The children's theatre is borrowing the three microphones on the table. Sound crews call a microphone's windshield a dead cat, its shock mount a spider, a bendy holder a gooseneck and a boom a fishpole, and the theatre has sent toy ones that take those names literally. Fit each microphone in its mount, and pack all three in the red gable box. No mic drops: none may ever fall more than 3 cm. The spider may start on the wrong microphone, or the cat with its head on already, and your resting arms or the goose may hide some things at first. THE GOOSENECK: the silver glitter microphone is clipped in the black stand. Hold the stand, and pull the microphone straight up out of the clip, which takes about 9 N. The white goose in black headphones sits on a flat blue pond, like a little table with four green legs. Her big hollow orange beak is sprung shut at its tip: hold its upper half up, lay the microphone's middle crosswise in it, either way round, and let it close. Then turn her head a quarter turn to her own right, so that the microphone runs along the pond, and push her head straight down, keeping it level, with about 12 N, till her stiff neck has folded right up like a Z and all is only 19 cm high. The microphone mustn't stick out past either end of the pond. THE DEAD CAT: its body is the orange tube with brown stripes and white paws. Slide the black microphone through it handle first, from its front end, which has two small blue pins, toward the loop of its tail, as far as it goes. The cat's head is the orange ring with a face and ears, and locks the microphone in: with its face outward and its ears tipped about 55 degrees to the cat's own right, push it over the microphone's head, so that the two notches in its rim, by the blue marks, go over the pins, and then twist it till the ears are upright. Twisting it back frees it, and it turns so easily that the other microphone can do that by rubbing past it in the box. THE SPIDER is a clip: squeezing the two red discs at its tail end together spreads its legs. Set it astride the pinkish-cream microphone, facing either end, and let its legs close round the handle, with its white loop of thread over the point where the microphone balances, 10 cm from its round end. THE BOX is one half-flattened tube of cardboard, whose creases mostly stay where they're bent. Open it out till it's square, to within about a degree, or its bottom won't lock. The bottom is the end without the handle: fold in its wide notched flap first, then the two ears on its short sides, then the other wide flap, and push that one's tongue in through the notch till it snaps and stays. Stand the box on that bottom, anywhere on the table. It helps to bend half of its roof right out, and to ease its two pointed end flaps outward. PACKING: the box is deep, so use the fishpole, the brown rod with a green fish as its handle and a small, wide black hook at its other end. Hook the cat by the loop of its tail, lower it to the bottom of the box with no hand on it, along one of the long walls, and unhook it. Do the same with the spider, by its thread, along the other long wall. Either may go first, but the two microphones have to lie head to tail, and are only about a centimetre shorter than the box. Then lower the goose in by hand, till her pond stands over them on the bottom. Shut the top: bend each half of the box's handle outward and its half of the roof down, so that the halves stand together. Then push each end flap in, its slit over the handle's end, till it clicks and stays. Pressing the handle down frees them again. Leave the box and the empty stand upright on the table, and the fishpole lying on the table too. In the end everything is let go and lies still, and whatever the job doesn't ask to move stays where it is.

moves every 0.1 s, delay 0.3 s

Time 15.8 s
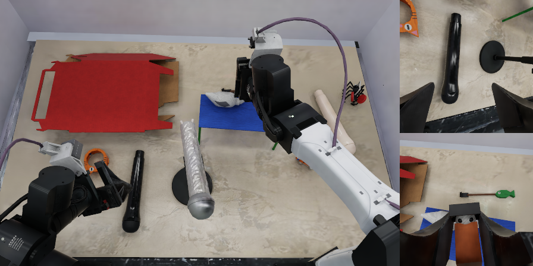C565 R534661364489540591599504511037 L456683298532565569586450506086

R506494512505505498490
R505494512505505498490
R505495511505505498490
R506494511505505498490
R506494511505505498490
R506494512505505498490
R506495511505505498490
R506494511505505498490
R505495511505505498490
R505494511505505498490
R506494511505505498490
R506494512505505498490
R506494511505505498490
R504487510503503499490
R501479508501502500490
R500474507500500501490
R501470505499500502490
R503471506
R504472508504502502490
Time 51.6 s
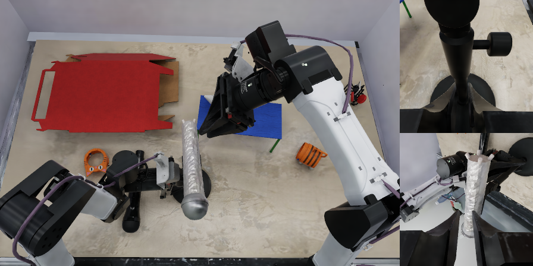C565 R507646318427568500568573494020 L506703308599511509509500400013

R497519498502504494512
R497515498503505495508
R499511499503506495500
R501507502504504496500
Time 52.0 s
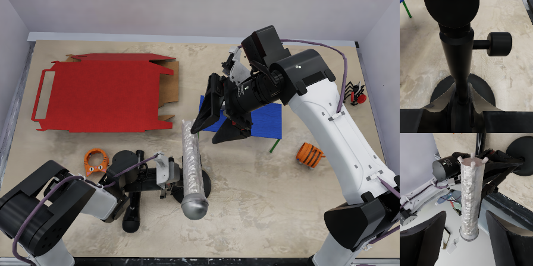C565 R506650318428570499570571492066 L506703308599511509509500400013

R504506504503503496500
R504508504503502496500
R505508503503501496500
R505509503503501496500
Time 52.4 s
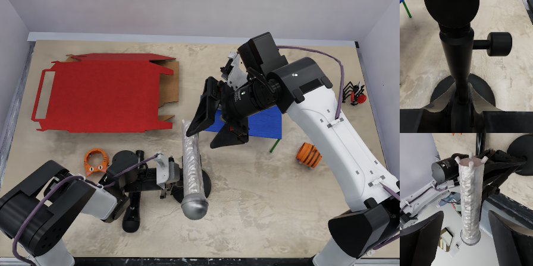C565 R505651317429570501569571489070 L506703308599511509509500400013

R505509502503501495500
R505509502502501495500
R505509502502501495500
R505509502502501495500
R505509502502501495500
R505509502502501495500
R505508502502501496500
R504507501502501497500
R503505500
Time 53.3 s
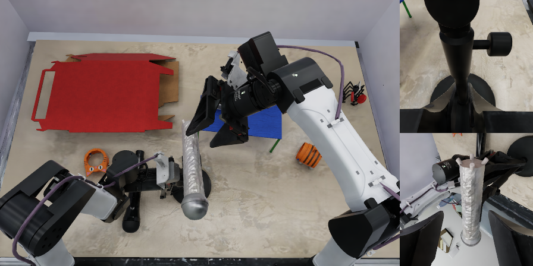C565 R505652317429570502570571489070 L506703308599511509509500400013

R502502500
hold
R501498500
hold
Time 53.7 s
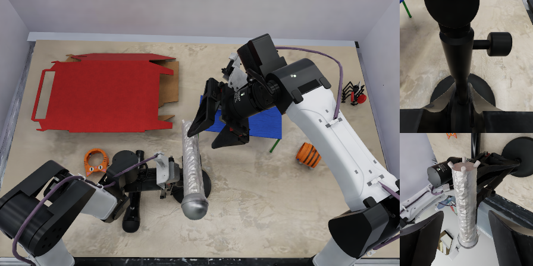C565 R506654317431572502572569488071 L506703308599511509509500400013

hold
hold
hold
hold
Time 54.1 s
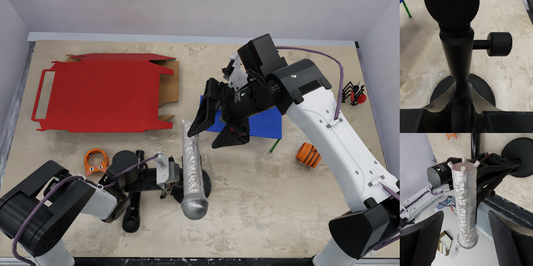C565 R506654317431572503572569488071 L506703308599511509509500400013

hold
hold
R492508498
R486514496
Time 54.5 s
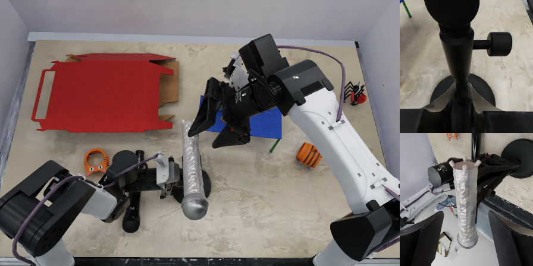C565 R506653317431572504572569489071 L506703308599511509509500400013

R481518494500500499500
R483512496
R485507499
R488504502501503501500
R490504501501503501500
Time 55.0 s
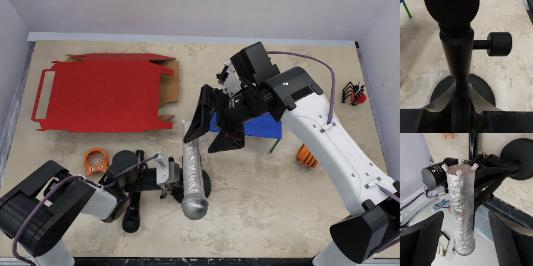C565 R503658315432573502573568491071 L506703308599511509509500400013

R490504500
R490504499
R491503499
R491503499
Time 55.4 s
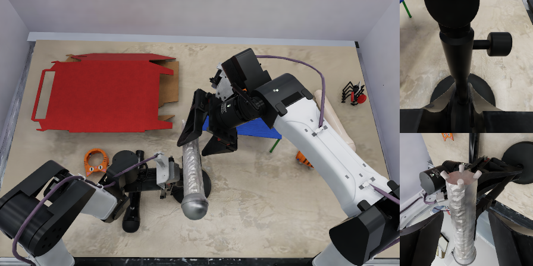C565 R500661315432573503573568491071 L506703308599511509509500400013

R493501499
R495499500
R496498500
R497498500
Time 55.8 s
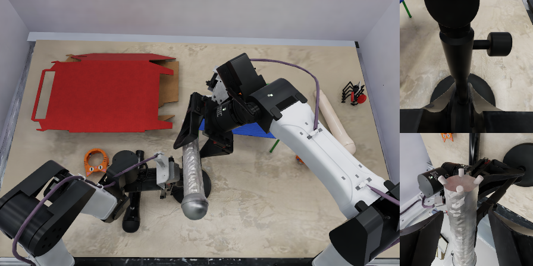C565 R498663315432573504573568492071 L506703308599511509509500400013

R499497500498501500460
R500497500497500501460
R500497500498500501460
R501498500498501500485
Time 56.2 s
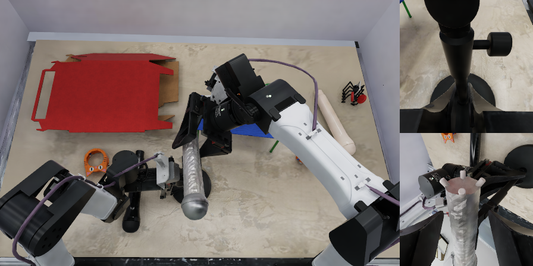C565 R497663315432573505573568492066 L506703308599511509509500400013

R501498500498501500485
R501498500498501500485
hold
R501498500
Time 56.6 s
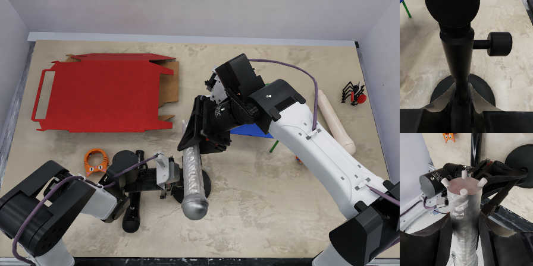C565 R497663315431573504572569491036 L506703308599511508508500400013

hold
R500498500
R500498499
R500498499
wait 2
R500498499
R499498499
R499498499
R499498500
R498498500
R498498500
R498498500
R498498500
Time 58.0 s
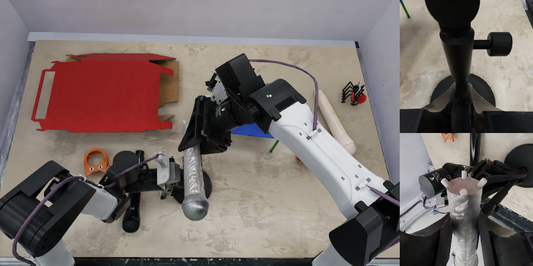C565 R498663314432573504573568491036 L507703307599511508508499400013

R498498500
R498498500
R498498500
R498498501
R498498500
R498498500 L496509498497499503490
R498498500 L493520494493498506490
R498494500499499501490 L492524492491498507490
R498490500498499500490 L491529490489498509490
R498487500 L490534488487498510490
R498484500 L489538486485498512490
R498480499 L489538486486498511490
R498477499501500504490 L489538486486498511490
R497473499502500505490 L488537487487497511490
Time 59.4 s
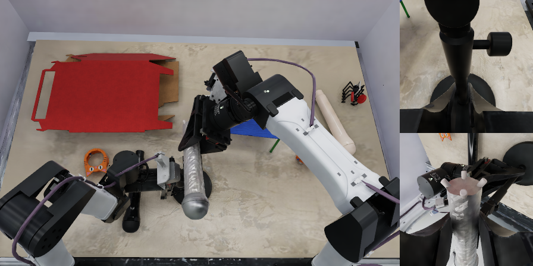C565 R498663315434575502575566489036 L507703307599511508508499400013

R497470500503500506490 L488537487486497511490
R496468500503500506490 L487538487485497511490
R499477499502500504490 L487538487485497511490
R501482497 L487538487485497511490
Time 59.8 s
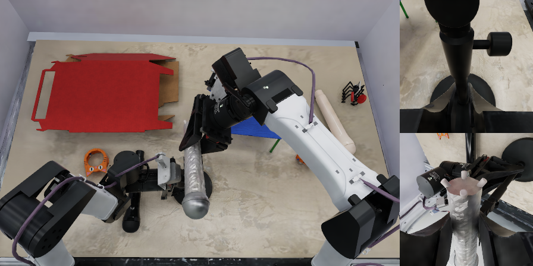C565 R498660315435576501575565488036 L507703307599511507507499400013

R501482498 L487538487485497511490
R500481499 L487538487485497511490
R499482500 L488536488486497511490
R498492501 L488536487486497511490
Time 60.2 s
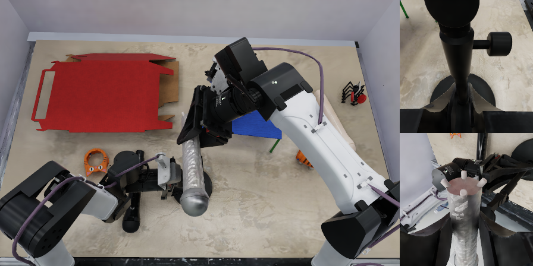C565 R497653315432574503573567490036 L507703307599512507507499400013

R498502501 L488535487486497510490
R499508501 L491527490489498508490
R498508502 L493521492491499506490
R498506503 L494516493493499505490
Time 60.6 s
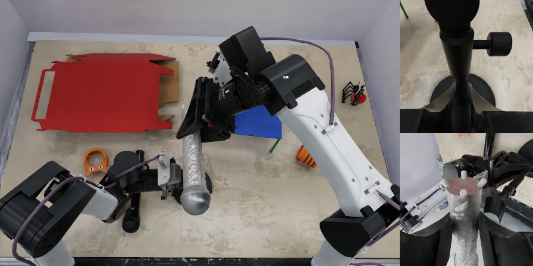C565 R497645314431572505572569492036 L507703307599512507507500400013

R497505503 L495512494495499504490
R497505504 L496509495496499503490
R497505504 L497507496497500502490
R497505504 L497508496496500502490
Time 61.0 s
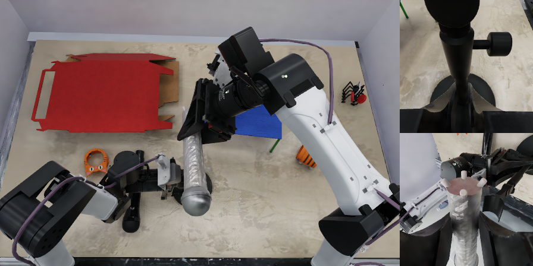C565 R498646314432573504573568490036 L507703307599512507507500400013

R497505504 L497505498497499502490
R497505504 L498503499498499501490
R497505504 L498500501500499500490
R497505504 L499499502
R497505504 L499499502
R497505504 L499499502
R497504504 L499499502
R498502503 L499499502
R498501503 L499499502
R499500503 L499499502
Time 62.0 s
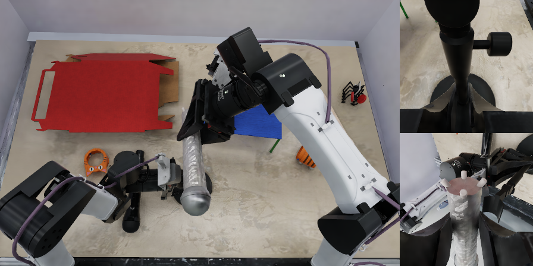C565 R497647314432574502573568489036 L507703307599512507507500400013

R499500503
R499500503 L499499502
R499501503
R499500503
R499501503
R499501503
R499501503
R499501503
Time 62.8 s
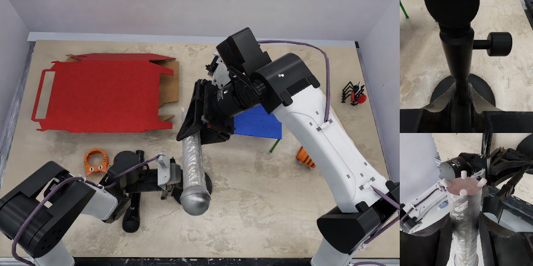C565 R497647314432574502573568489036 L507703307599512507507500400013

R499501503
R499501502
hold
hold
R501502500
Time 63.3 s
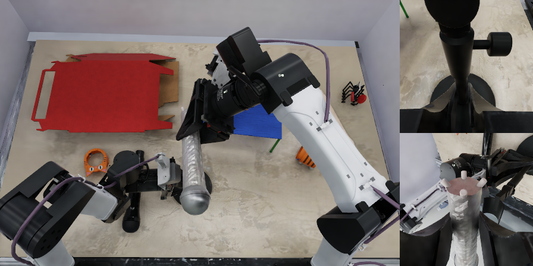C565 R497647314432573503572568490036 L507703307599512507507499400013

R501502500
R501502499
R501502499
R501502499
R501502499
R501502499
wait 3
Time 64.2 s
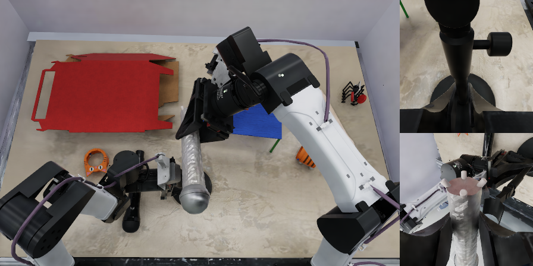C565 R497647315431573503572568490036 L507703307599512507507499400013

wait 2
R511489501505507502490 L500500500500500500533
R523479503509514504490 L500500500501500500533
R523478502509514504490 L500499500501500500530
R528469505514518505490 L502497499503502499500
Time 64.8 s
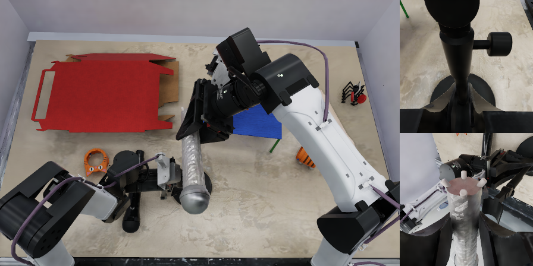C565 R497648315432573503572568489036 L507703307599512507507499400014

R528470509517520505490 L503496498504502499500
R533482511516523504490 L489491496504502499500
R536484515516526504490 L476486492504503499500
R525485516514521503490 L476485492504503499500
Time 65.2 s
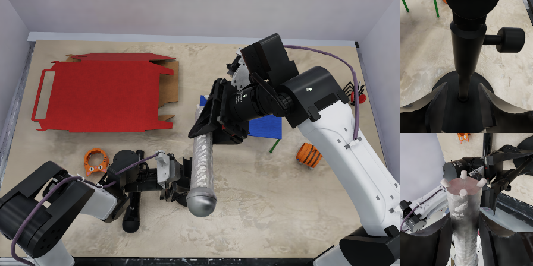C565 R504643314430570515568572484036 L506704307599513509509496401045

R525485517515521503490 L474481490506506499500
R527486518516522504490 L475482489506508499500
R530492517514523503490 L476482501509509500500
R531488516515523503490 L483480512513509500500
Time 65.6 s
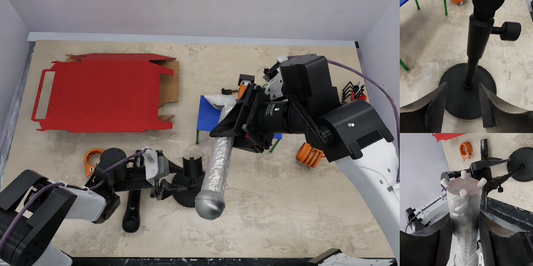C565 R514640314432564536561576479036 L499700309598513513514495401045

R526483517516521504490 L492481521516511501500
R519486517513517503490 L499483519516511500500
R522490518512518503490 L502482523519510501475
R526490518513520503490 L506484525520510501475
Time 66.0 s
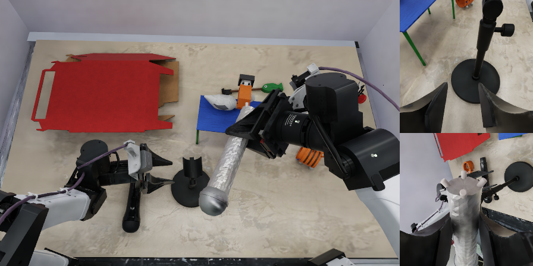C565 R522640314439558553555580476036 L490695313598512514514500401045

R527491517513520503490 L508486526520510502482
R531488516515522503490 L510484531523509502500
R533485517517524504490 L512484530524508503500
R529487517515521503490 L512486523521508502500
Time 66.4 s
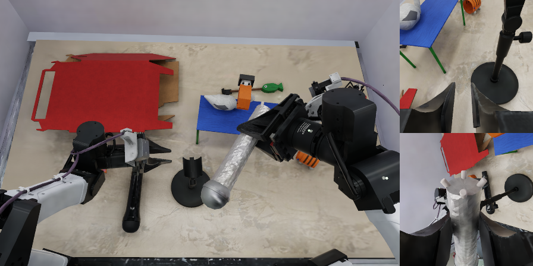C565 R528640316446553565549583474036 L490688323599512513511514402021

R532488517515523504490 L517484524523508502500
R535487518516525504490 L523484524525508503500
R530489517514521504490 L522487519521507503500
R535489516515524504490 L526483521524507503500
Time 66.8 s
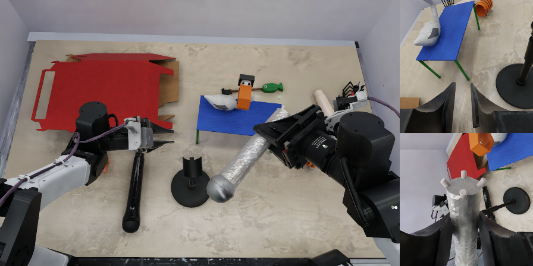C565 R536640316456544578543587475036 L491683333599512512508532405020

R538486517517525505490 L527482522526506503500
R531488516514522504490 L523487519522505503500
R535488515515524504490 L526485519523505503500
R538486516517525505490 L529483518525505503500
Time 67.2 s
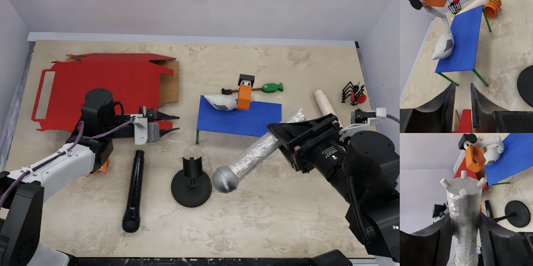C565 R543642318468536588536590476036 L495677340599512511504548412020

R544492515519529505490 L537477521529506503500
R549495514519531506490 L542475521531506503500
R539486512517525505490 L533484514524505503500
R539483511518525505490 L534486510523504503500
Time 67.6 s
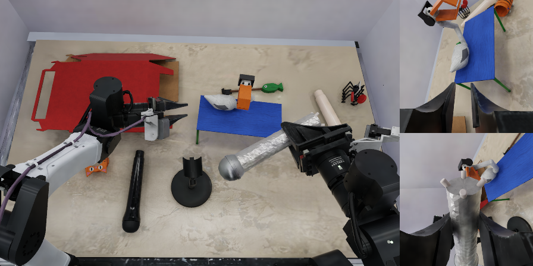C565 R551644320484527595529593479036 L501671346599512511501564423020

R538483511518524505490 L534488508522504503500
R536489509516523505490 L535486508522504503500
R534491507514521505490 L534487504520504502500
R530487506514519505490 L530490499517503501500
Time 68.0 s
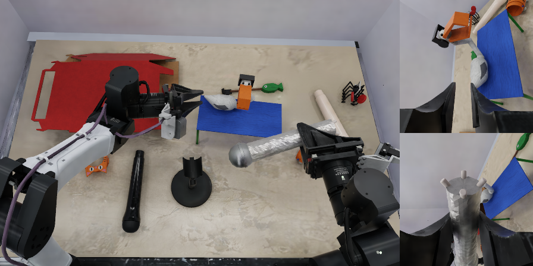C565 R560647321502516599523596484036 L510664350599512510497578438020

R527486504513516504490 L527493497515503501500
R524488503512515504490 L524494498513503501500
R521487503511513503490 L522493499512503500500
R519487502510512503490 L520493499511503500500
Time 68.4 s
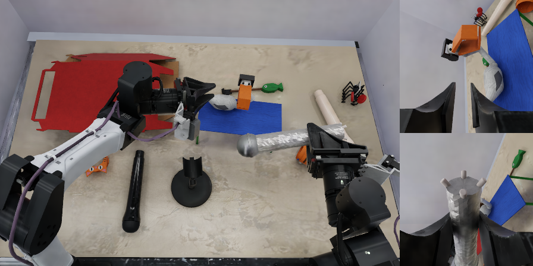C565 R567651323515509598519597488036 L517660352599512510494586449020

R517487502509511503490 L520495498510503500500
R517487501509511503490 L520495498510503500500
R517489501509511503490 L520495497510503500500
R515489501508510502490 L518496497509503500500
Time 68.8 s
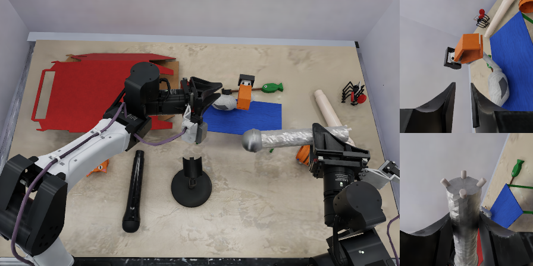C565 R570652324522505597517598491036 L520658351599512510493589454020

R513487501507508502490 L516497498508503500500
R511485500506507502490 L513498499507503500500
R510485500506506502490 L513498499507503500500
R510487500505506502490 L512499498507503500500
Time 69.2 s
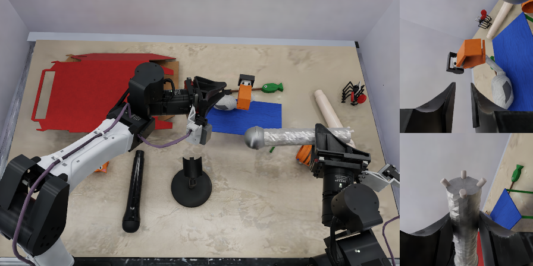C565 R572653324526503597516598493036 L523657351599512510493590457020

R510487500505506502490 L513499498506503500500
R509487500505506502490 L512499498506503499500
R508487500505506501490 L512499498506503499500
R508487500505506501490 L512498498506503499500
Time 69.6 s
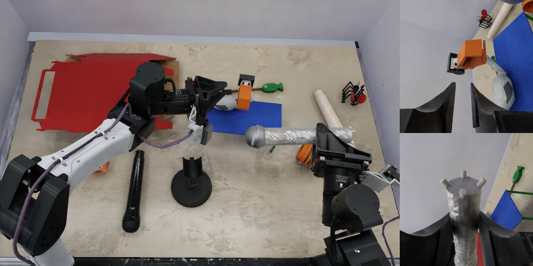C565 R573653324527502596515599494036 L523657351599513510493591458020

R508487500505506501490 L512498498506503499500
R509487500505506501490 L513499498506503499500
R509487500505505501490 L512498498506503499500
R507489500504505501490 L512498498506503499500
R506490500504504501490 L512498498506503499500
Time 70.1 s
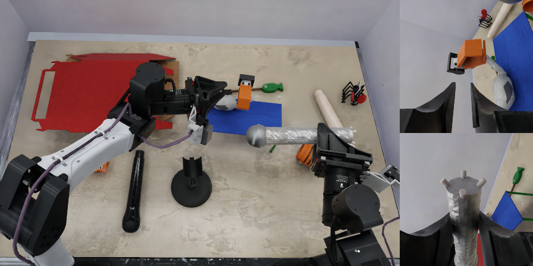C565 R573653324528502596515599494036 L523657351599513510493591458020

R505491500503504501490 L513498498506503499500
R506491500503504501490 L513498498506503499500
R505492500503503501490 L511498498506503499500
R505492500503503501490 L509495499506503499500
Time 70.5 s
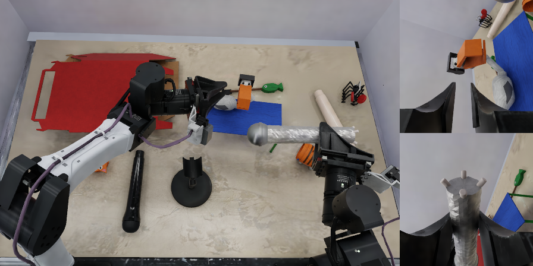C565 R574652324529500596515599495036 L523657351599513510493591458020

R505492500503503501490 L508493499506502499500
R504492500503503501490 L508493499506502499500
R504492500503503501490 L508495499506502499500
R504492500503503501490 L507495499506502499500
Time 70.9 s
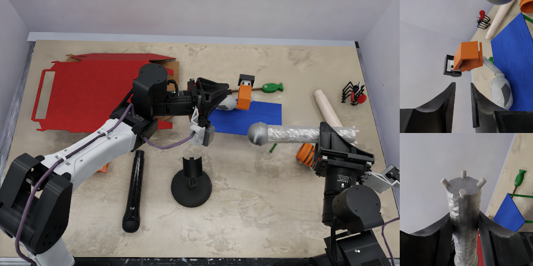C565 R574652324529500596515599495036 L524658351599513509492590458020

R504492500503503501490 L507495499505502499500
R504492500503503501490 L507495499505502499500
R504493500503503501490 L507495499505502499500
R504494500502503500490 L508495499505502499500
R504495500 L508495498505502499500
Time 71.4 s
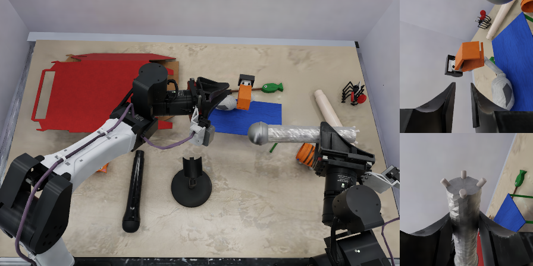C565 R574651324530500596515599496036 L524658351599513510492591459020

R503495500 L508495498505502499500
R503495500 L508495499505502499500
R503496500 L507495499505502499500
R503496500 L507495499505502499500
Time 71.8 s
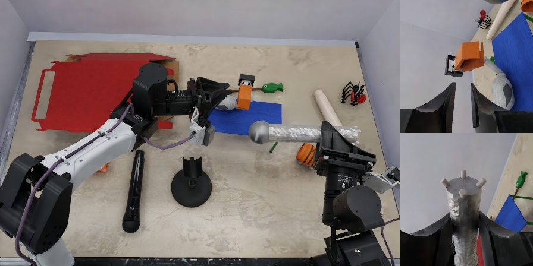C565 R575651324530499595514599496036 L524658351599513510492591459020

R503495500 L507495499505502499500
R502496501 L507495499505502499500
R502496500 L508495499505502499500
R502495500 L507496499505502499500
R502496500 L505497499504502499500
R502496500 L503498500503501499500
R502496501 L503497500503501499500
R502496501 L503497499503501499500
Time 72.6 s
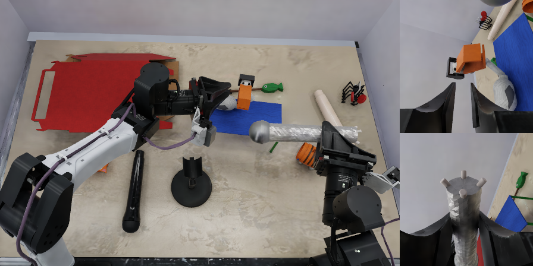C565 R575651324531499595514599497036 L525657350599513509492592461020

R502496500 L503498500
R502496500 L503498500
R502496500 L503498500
R502496500 L503498500
R502496501 L502498500
R502496500 L502498500
R501496501 L502498500
R501497501 L501498499
R500497501 L501498499
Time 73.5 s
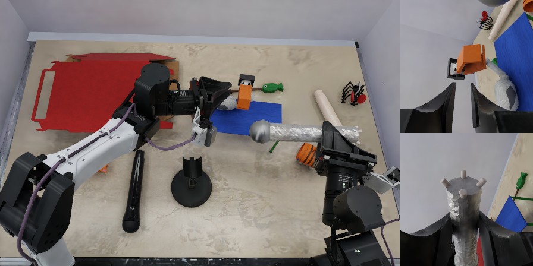C565 R575650324531499595514599497036 L526657351599512509492592462020

R500497500 L501498499
R500497501 L501499499
R500498501
R500498501
R500498500
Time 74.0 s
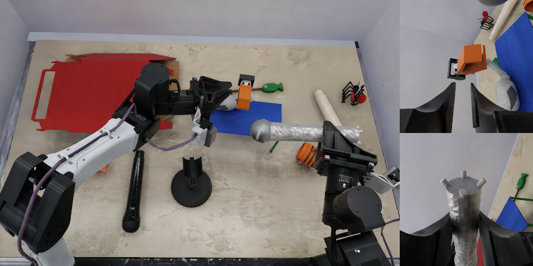C565 R575650324532498595514599497036 L526657351599512509492593463020

R500498500
R500498500
R500498500
R500498500
R500498500
R500498501 L507500498
R500498501 L511500497500501500500
R499498500 L515500497
R499498500 L513499499500501499500
R499498500 L509499501
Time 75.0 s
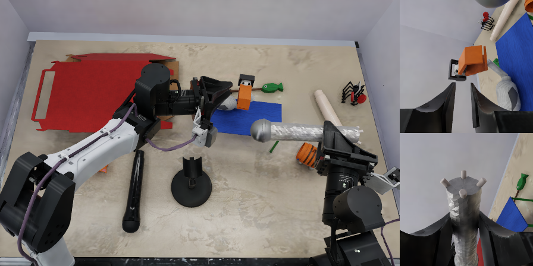C565 R575650324532498595514599497036 L527657350599512508492593464020

R499498500 L507499502
R499498500 L508498501
R498498500 L506498502
R498498500 L504499502499499500500
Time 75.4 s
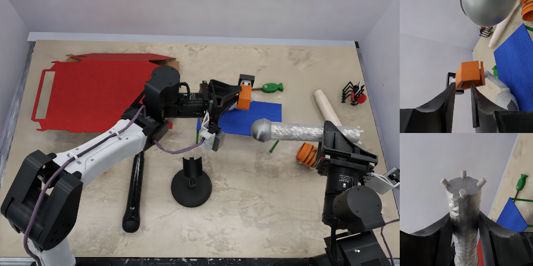C565 R576650324533498594514599497036 L532657348599511505491593465020

R499498500 L503501501
R498498501 L502501501
R498498501
R498498500
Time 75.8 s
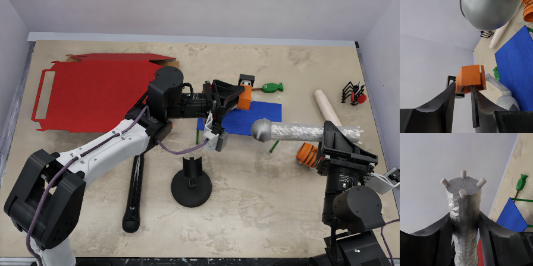C565 R576650324533498594514599497036 L533657348599511505491593465020

R498498500
R498498500
R498498500
R498498500
R499498500
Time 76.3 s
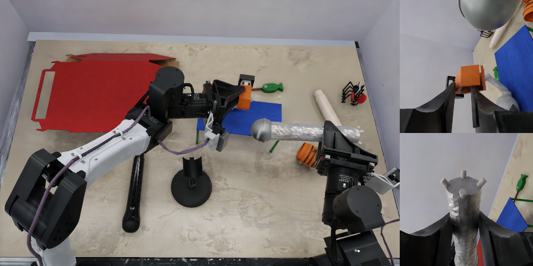C565 R576650324533498594514599497036 L533657348599511505491593465020

R499498500
R500498500
R500498500
R500498500
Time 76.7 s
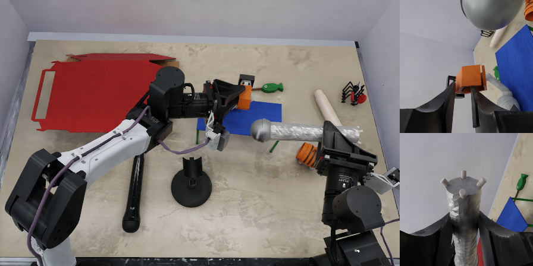C565 R575650324533498595514599497036 L534657349599511506492593465020

R500498500
R500498500
R500498500
R500498500
R500498500
R500498500
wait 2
R500498500
R500498500
R500498500
R500498500
R500498500
R500498500 L500500500500500501480
R500498500 L500500500500500501480
R500498500 L499503500499500501488
